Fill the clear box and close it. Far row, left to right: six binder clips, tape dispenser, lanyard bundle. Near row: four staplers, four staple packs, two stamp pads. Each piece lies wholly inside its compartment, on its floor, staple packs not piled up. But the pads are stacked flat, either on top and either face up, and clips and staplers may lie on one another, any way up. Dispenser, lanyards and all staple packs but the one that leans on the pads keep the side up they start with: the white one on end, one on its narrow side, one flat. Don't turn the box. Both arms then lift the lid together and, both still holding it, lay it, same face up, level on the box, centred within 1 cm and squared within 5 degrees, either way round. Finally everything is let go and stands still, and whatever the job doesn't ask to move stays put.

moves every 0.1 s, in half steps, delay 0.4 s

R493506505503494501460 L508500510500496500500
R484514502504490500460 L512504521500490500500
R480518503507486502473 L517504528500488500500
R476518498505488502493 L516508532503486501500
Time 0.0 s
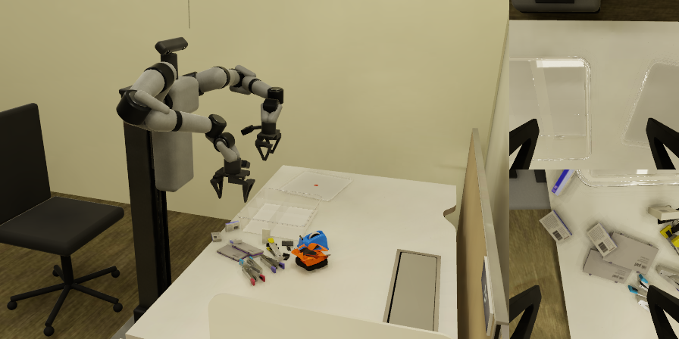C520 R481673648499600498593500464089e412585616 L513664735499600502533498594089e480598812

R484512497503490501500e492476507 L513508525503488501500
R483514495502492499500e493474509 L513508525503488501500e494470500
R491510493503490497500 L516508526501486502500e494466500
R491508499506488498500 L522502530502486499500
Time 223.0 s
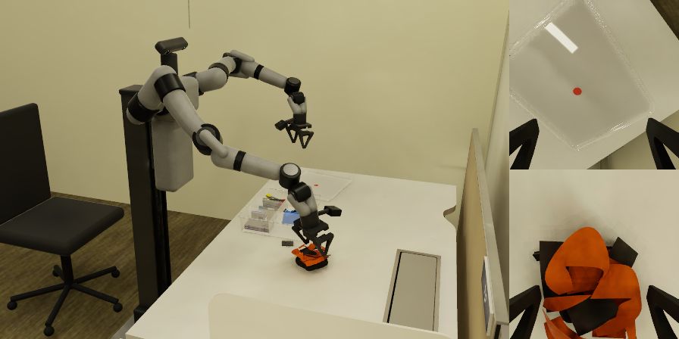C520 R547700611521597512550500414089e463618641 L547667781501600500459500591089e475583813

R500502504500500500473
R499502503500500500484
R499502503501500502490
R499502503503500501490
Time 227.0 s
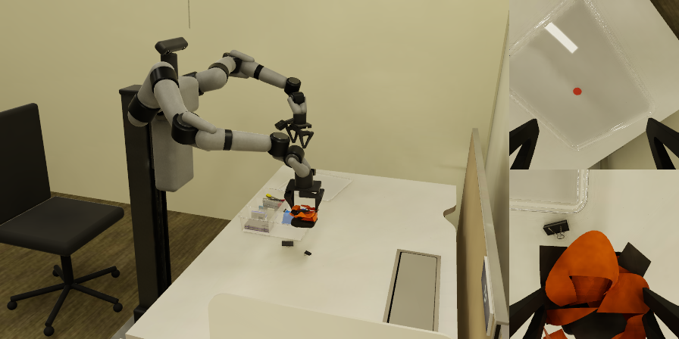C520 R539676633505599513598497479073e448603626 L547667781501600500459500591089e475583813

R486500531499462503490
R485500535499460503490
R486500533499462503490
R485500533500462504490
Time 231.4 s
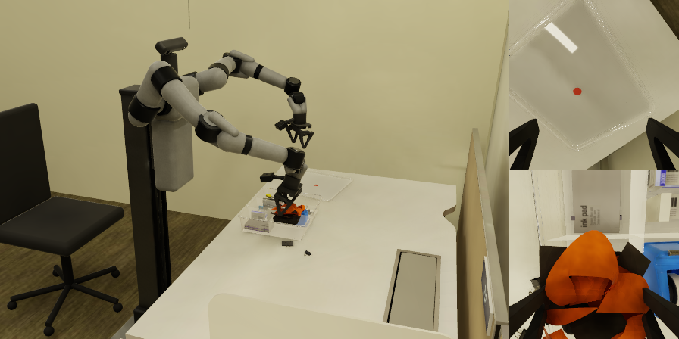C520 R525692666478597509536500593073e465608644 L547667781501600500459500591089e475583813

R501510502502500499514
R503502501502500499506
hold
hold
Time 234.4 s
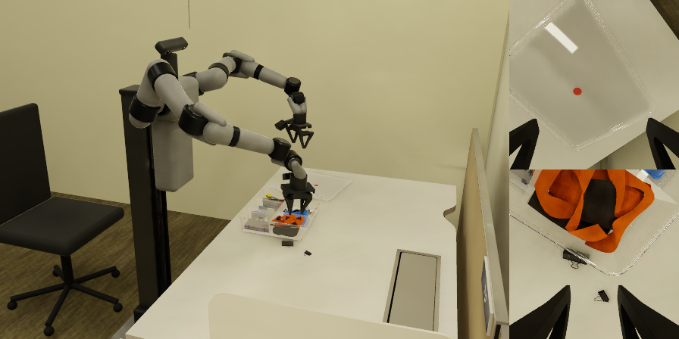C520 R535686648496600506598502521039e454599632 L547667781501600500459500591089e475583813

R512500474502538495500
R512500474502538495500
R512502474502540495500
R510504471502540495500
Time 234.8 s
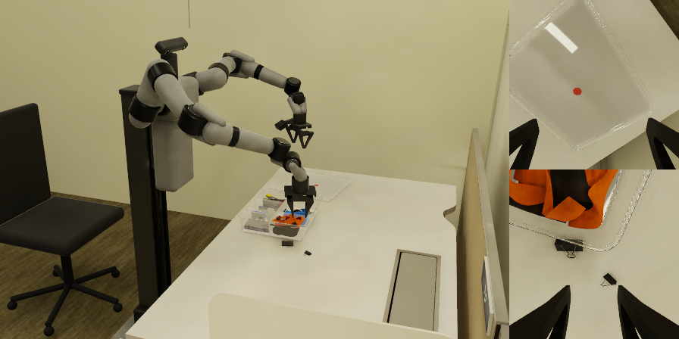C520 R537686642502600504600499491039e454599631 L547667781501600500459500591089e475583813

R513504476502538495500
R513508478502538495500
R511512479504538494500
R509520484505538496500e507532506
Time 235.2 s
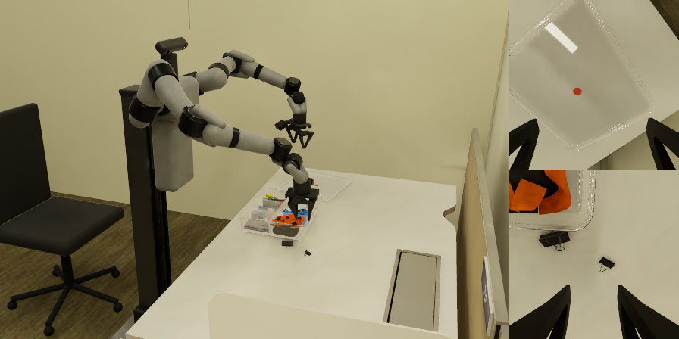C520 R540686636506600503595495468039e454600631 L547667781501600500459500591089e475583813

R505528485505540496500
R502534493505532496500
R497532499504524499500
R497524503504520499500
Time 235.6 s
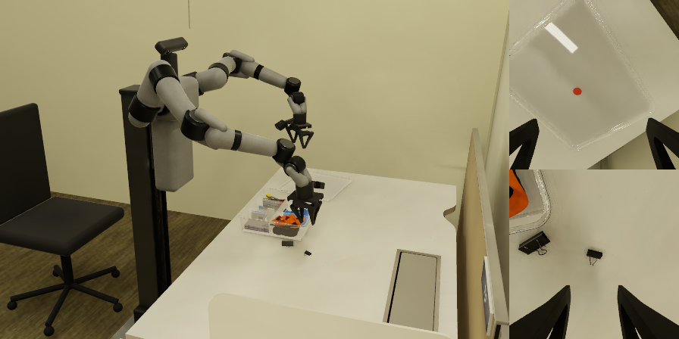C520 R543687630512599503580492441039e456604633 L547667781501600500459500591089e475583813

R500518504504512499500
R498516507
R497514503
R498512501
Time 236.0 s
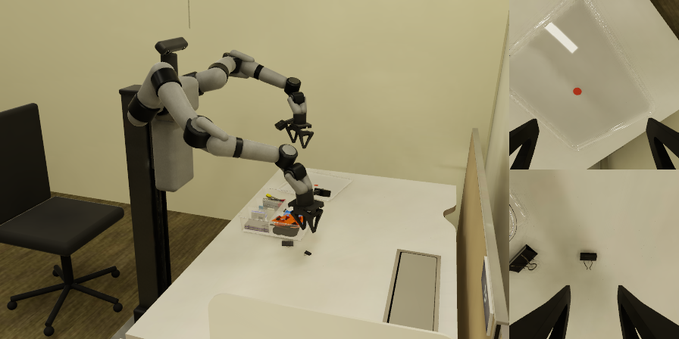C520 R544692628515599501569491428039e457609634 L547667781501600500459500591089e475583813

R501510502
R501512502
R501508502
hold
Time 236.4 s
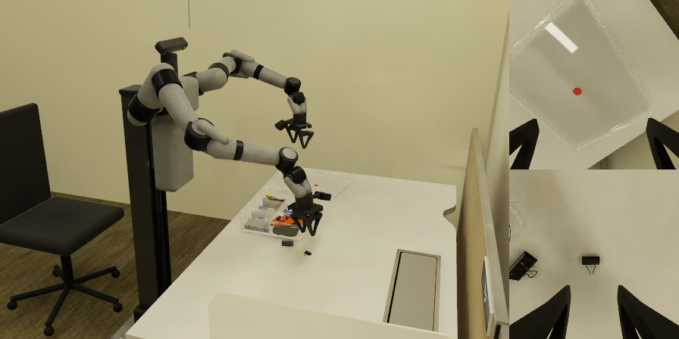C520 R543695628515599502566492426039e457611635 L547667781501600500459500591089e475583813

hold
hold
hold
R504516499
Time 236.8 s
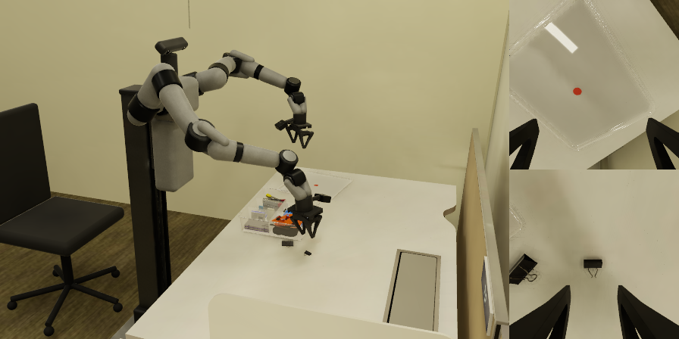C520 R543697629514599503566492425039e458612636 L547667781501600500459500591089e475583813

R506532498500502500500
R503550501500504500500
R500556506
R501550508
R500544506
R501530504
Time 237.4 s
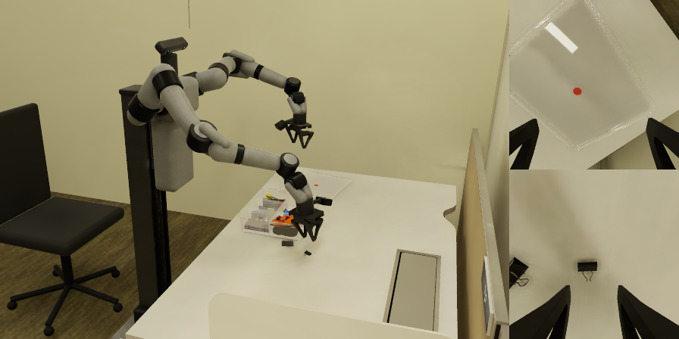C520 R544700627515599502565491425039e459614637 L547667781501600500459500591089e475583813

R500522504
R500512504
R501508504
R501504502500500500476
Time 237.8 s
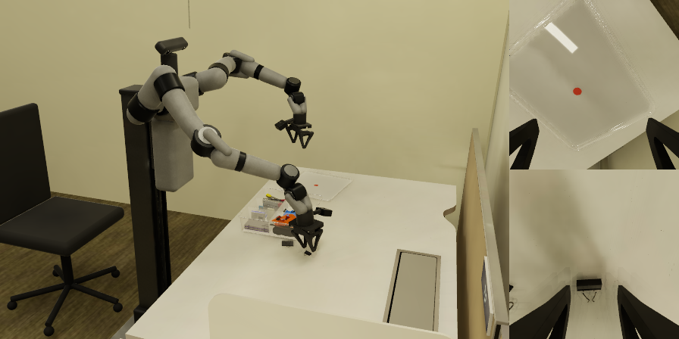C520 R544709628515599502565491424039e461619642 L547667781501600500459500591089e475583813

R500502500500500500476
R500500500500500500487
R501500502500500500494
R498502501500500500494
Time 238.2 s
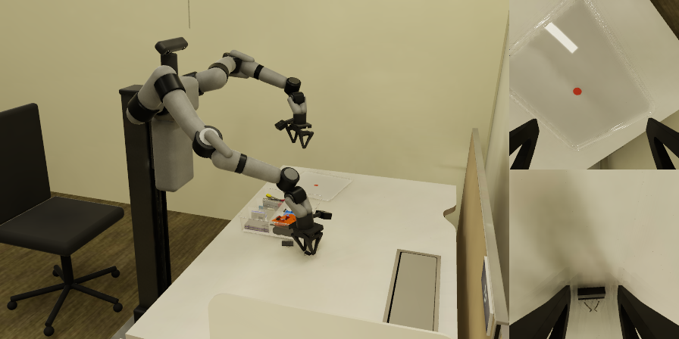C520 R544712628515599502565491424034e462620643 L547667781501600500459500591089e475583813

R498502501500500500494
R498490501500500500504
R498480501
R500460500
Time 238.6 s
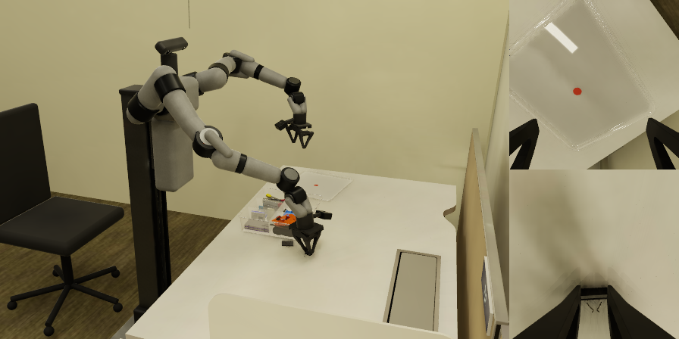C520 R545712628516599502565491424022e462620643 L547667781501600500459500591089e475583813

R500446494
R500430494
R499422496
R497428497
R498434494
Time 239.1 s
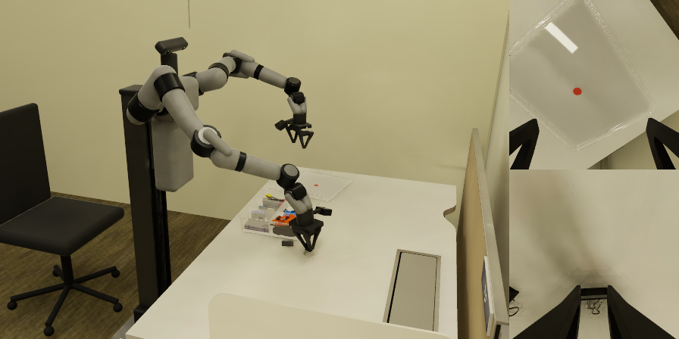C520 R545706629516599502565491425022e460617640 L547667781501600500459500591089e475583813

R495464498
R494488500
R492502503
R492504503
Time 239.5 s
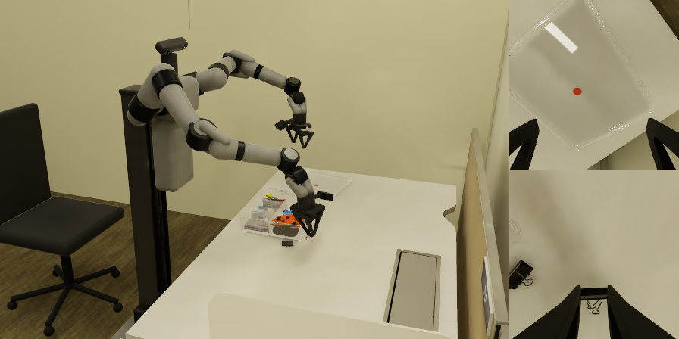C520 R546694629517599501565490425022e458612636 L547667781501600500459500591089e475583813

R494502502
R492502503
R494502502
hold
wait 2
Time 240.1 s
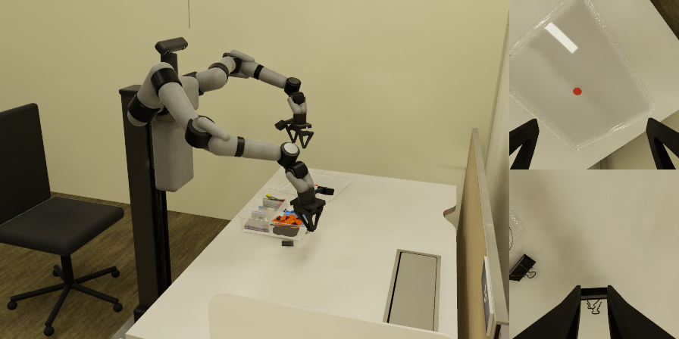C520 R545690628517599501565490425022e458609635 L547667781501600500459500591089e475583813

R501490525501496502500
R502482551501492502500
R506476568500488500500
R507474572499488498500
R506482574499488498500
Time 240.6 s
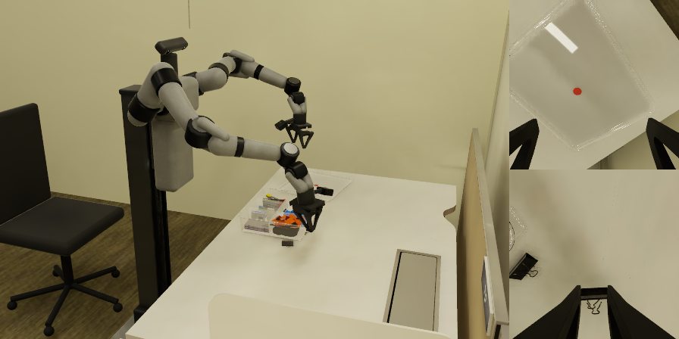C520 R544691629515599502565491425022e458609635 L547667781501600500459500591089e475583813

R507488576499486498500
R509492576499486498500
R509494576499488496500
R509496578499488496500
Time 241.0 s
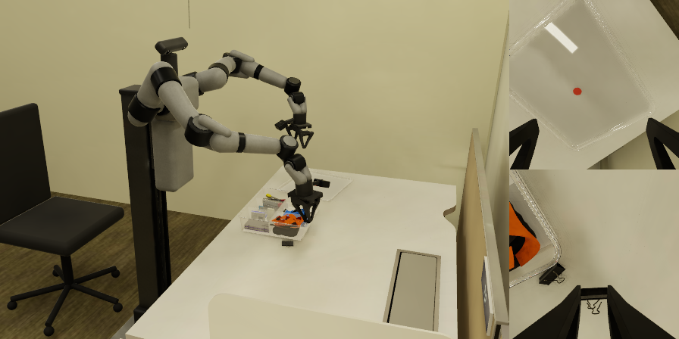C520 R544687641513599503570493429022e458608635 L547667781501600500459500591089e475583813

R508496580499488498500
R506498579499486498500
R507496578499486496500
R509494576499488496500
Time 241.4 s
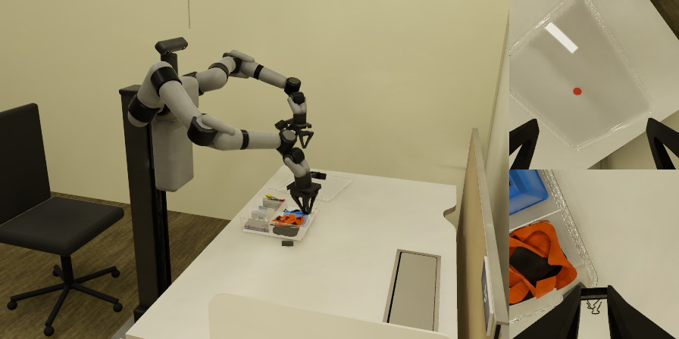C520 R544686657514599504576492436022e461609639 L547667781501600500459500591089e475583813

R509494578499488498500
R510496579499486496500
R507496578499486496500
R507496572499488496500
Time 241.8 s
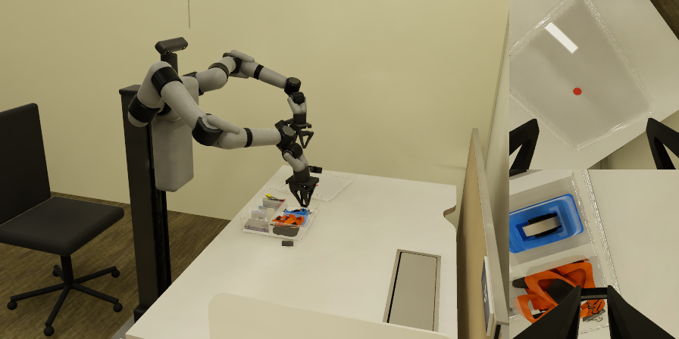C520 R544687670512599506581493442022e463610643 L547667781501600500459500591089e475583813

R508498569497488497500
R509498571497488497500
R509498576499488496500
R508500569499488496500
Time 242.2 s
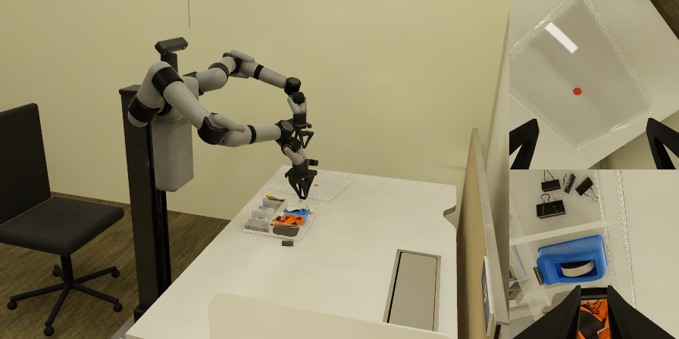C520 R544686688512599508586494450022e468611650 L547667781501600500459500591089e475583813

R505508560499490498500
R505520543499490498500
R504530533499492498500
R503550520499492498500
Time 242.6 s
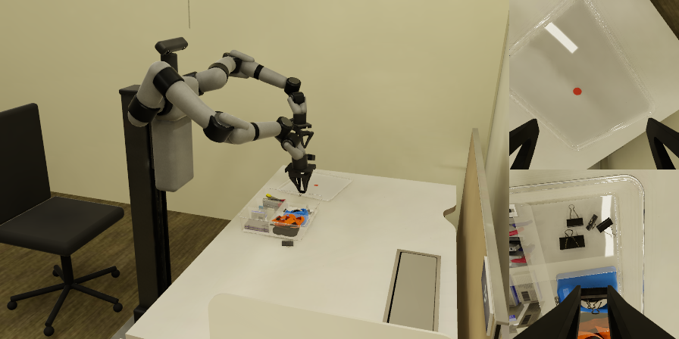C520 R545686702512599508590492457022e471612657 L547667781501600500459500591089e475583813

R504558511499494498500
R506540504
R505532502
R510530505
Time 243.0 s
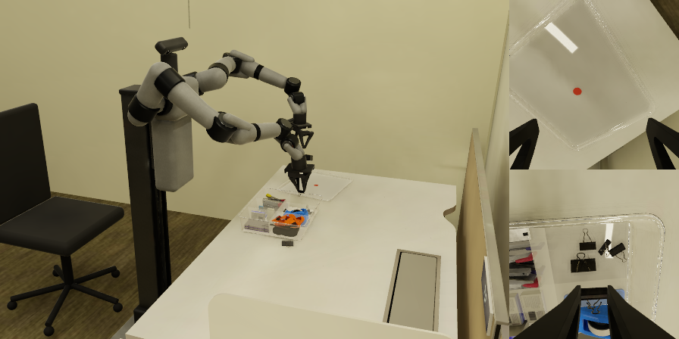C520 R545691708511599509592493461022e472614662 L547667781501600500459500591089e475583813

R506534504
R506530500
R507516502
R508512504
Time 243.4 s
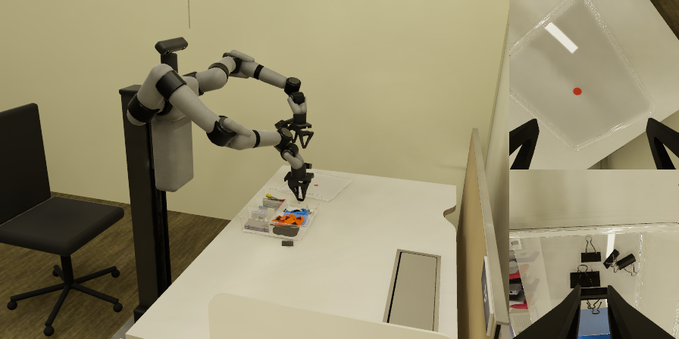C520 R544700709511599509593493463022e472618666 L547667781501600500459500591089e475583813

R510510503
R509512501
R509510501
R510508503
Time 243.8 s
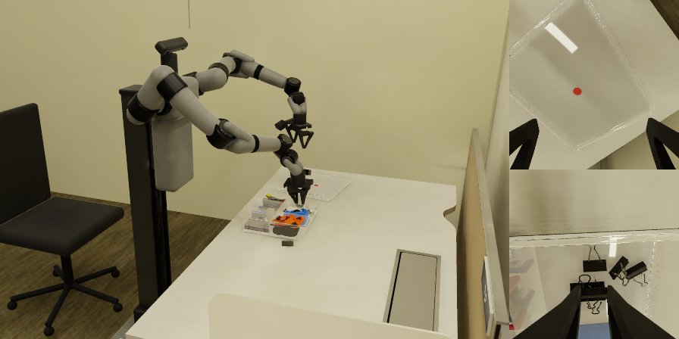C520 R544705709510599509593493463022e472620667 L547667781501600500459500591089e475583813

R510506503
R509506501
R509504501
R510500498
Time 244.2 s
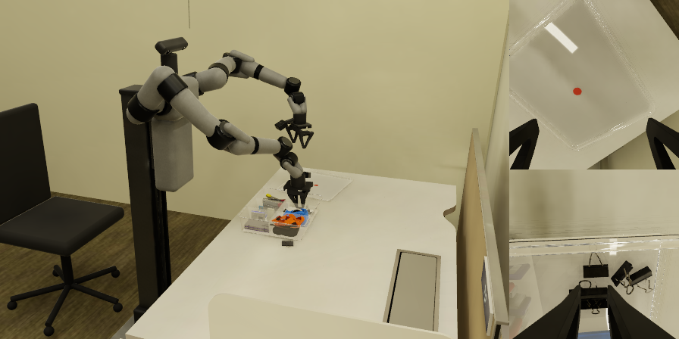C520 R544708709510599508593494463022e472621668 L547667781501600500459500591089e475583813

R511496500
R511496500
R511496500
R511496500
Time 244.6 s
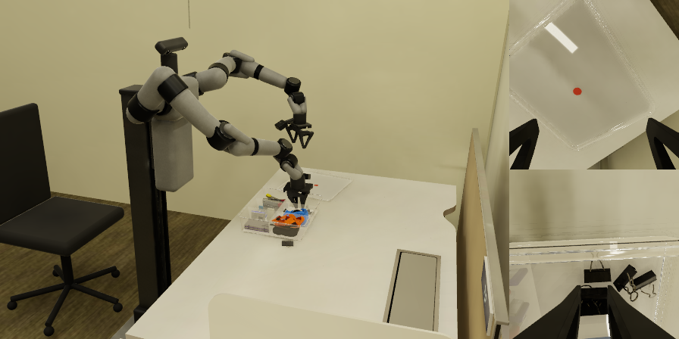C520 R544710709510599508593494463022e472622669 L547667781501600500459500591089e475583813

R506498500
hold
hold
hold
hold
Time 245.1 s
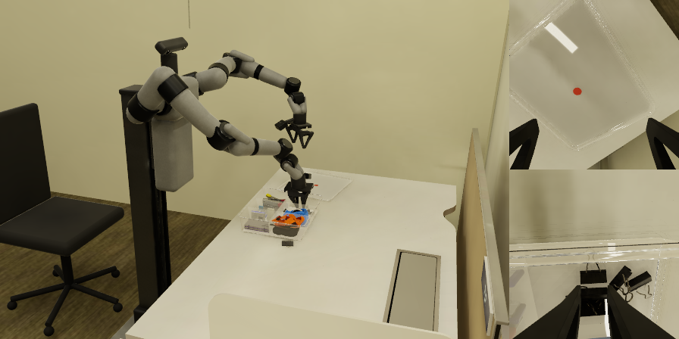C520 R545709709512599508593492463021e472622669 L547667781501600500459500591089e475583813

hold
R500500500500500500514
R500498500500500500506
hold
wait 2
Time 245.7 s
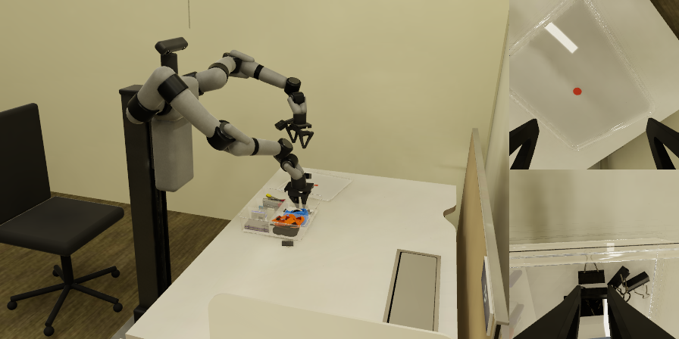C520 R545709709512599508593492463023e472622669 L547667781501600500459500591089e475583813

hold
hold
R500484500
R498466501
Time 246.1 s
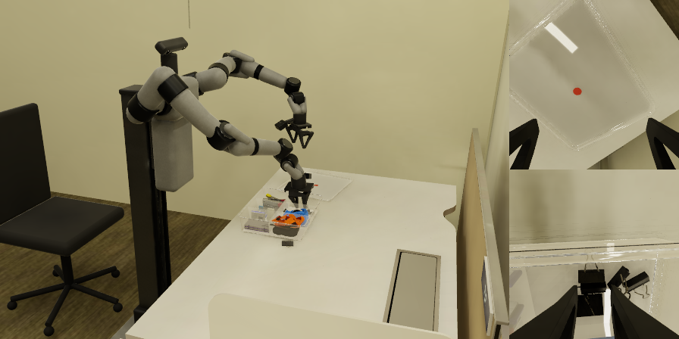C520 R545709709512599508593492463027e472622669 L547667781501600500459500591089e475583813

R499444503
R497436499
R495436493
R493436494501498502500
R491450486503496503523
R489460476506496504523
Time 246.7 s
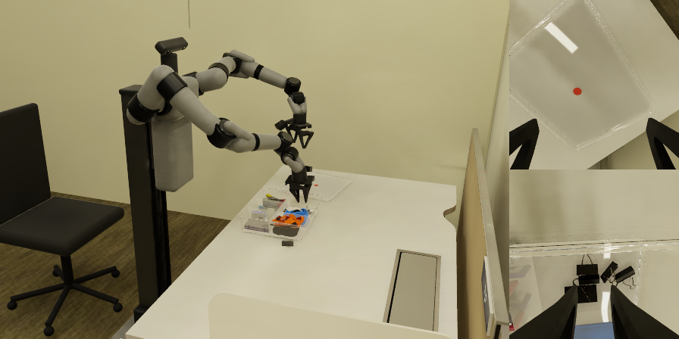C520 R546699710514599509593491463027e472618666 L547667781501600500459500591089e475583813

R485476461506496504514
R485484452506494504500
R482494440508492504500
R480498433510492503500
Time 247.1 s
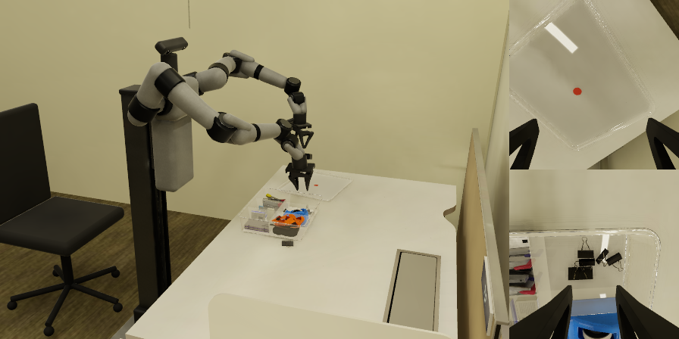C520 R546689709513599511593491465042e472613661 L547667781501600500459500591089e475583813

R477502425510494505500
R476502424510494505500
R477500427510492503500
R476500430510492503500
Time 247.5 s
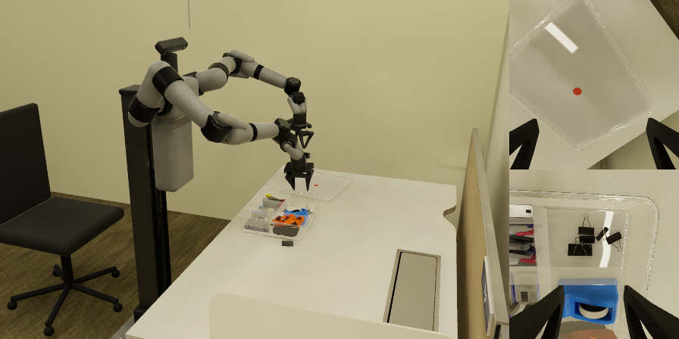C520 R543686700512598516595493470049e468610651 L547667781501600500459500591089e475583813

R476500430510492505500
R476498430510492505500
R476500430510492503500
R476500430511492502500
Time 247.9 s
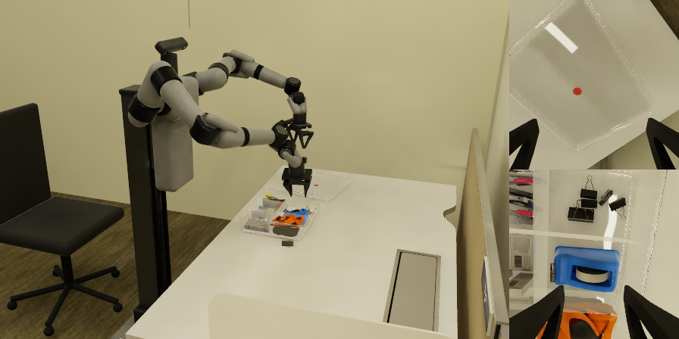C520 R540686686510597523597496475049e461608639 L547667781501600500459500591089e475583813

R475502432511492502500
R473504431510494505500
R472506429510494505500
R473506427511494502500
